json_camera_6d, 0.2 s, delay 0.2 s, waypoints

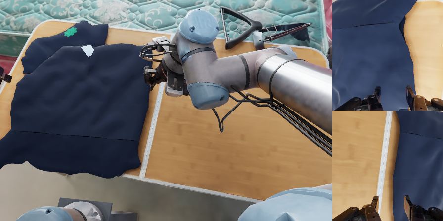R -20 -74 749, -29 31 91, -95 -17 -25, 47. L -552 -104 792, 39 35 85, -92 8 39, 47. Camera 782, -5 -40 -92
{"right": {"position": [-0.020, -0.074, 0.749], "rotation": [-0.081, 0.936, -0.341, -0.953, -0.173, -0.247], "gripper": 0.047}, "left": {"position": [-0.552, -0.104, 0.792], "rotation": [-0.069, 0.935, -0.349, -0.917, 0.078, 0.392], "gripper": 0.047}}

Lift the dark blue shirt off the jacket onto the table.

{"right": {"position": [-0.064, -0.068, 0.789], "rotation": [-0.076, 0.919, -0.386, -0.942, -0.194, -0.276], "gripper": 0.045}, "left": {"position": [-0.581, -0.095, 0.832], "rotation": [-0.081, 0.916, -0.394, -0.905, 0.098, 0.414], "gripper": 0.045}}
